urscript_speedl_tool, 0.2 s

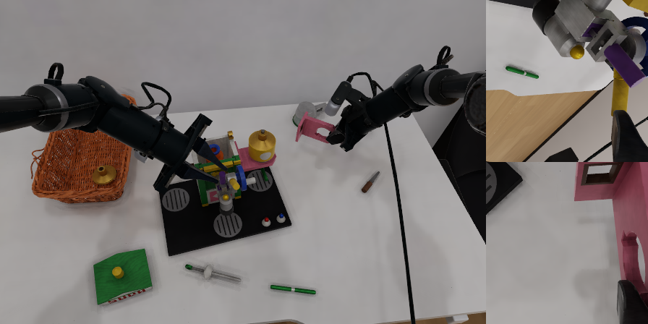R 210 604 531, -45 86 24, 45 -1 89, 10. L -49 496 352, 73 68 -8, 55 -52 65, 21. Camera 695, 0 80 60, 100 0 0

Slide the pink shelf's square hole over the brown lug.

speedl(in_tool([-0.001, 0.002, 0.006, 0.00, 0.00, 0.00]), a=5) # right
rq_move(255) # right
speedl(in_tool([0.000, 0.000, 0.000, 0.00, 0.00, 0.00]), a=5) # left
rq_move(203) # left
